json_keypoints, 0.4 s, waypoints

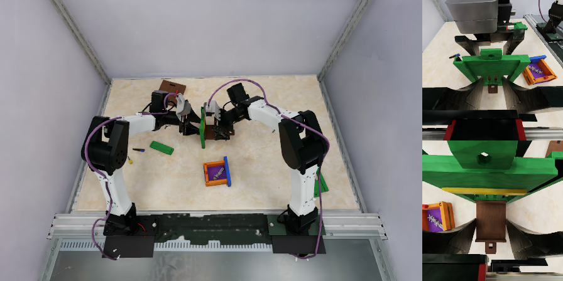R 378 -17 70, 1 76 -65, 100 -3 -1, 72. L 379 43 106, -5 -98 -17, -100 5 0, 44. Camera -108 -19 862, 48 3 -88, 0 -100 -3
{"right": {"points": [376.5, -107.7, 148.4, 332.0, -15.4, 70.8, 424.2, -18.2, 69.4]}, "left": {"points": [384.9, 161.4, 126.4, 347.4, 44.7, 106.3, 411.2, 41.7, 106.3]}}

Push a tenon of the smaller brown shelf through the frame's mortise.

{"right": {"points": [376.7, -107.5, 155.1, 325.9, -15.5, 76.7, 431.8, -18.8, 75.7]}, "left": {"points": [384.8, 161.5, 126.4, 353.8, 44.4, 106.3, 405.2, 42.1, 106.3]}}
